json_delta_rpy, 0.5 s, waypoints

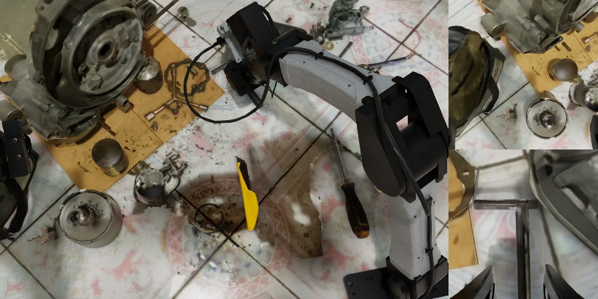R 468 -72 42, 39 17 -91, 39 -92 -1, 36. L 273 323 314, 47 0 -88, -1 -100 0, 98. Camera 26 49 862, 33 -6 -94, -18 -98 0

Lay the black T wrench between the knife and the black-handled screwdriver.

{"right": {"position": {"x": -1.7, "y": -3.0, "z": -27.6}, "rotation": {"roll": -1.3, "pitch": 1.8, "yaw": -0.5}, "grip": 0.36}, "left": {"position": {"x": 0.2, "y": 0.0, "z": 0.1}, "rotation": {"roll": 0.0, "pitch": -0.1, "yaw": 0.0}}}
